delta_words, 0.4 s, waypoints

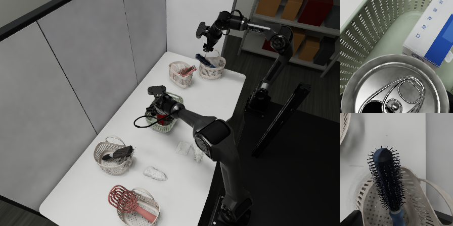R 208 647 978, -16 84 51, 39 -43 82, 63. L -39 761 610, -9 84 54, 99 1 15, 54. Camera 897, 0 79 61, 100 0 0

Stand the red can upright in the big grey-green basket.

R right 0 ccw 1 open 1 L left 5 down 17 ccw 1 close 5
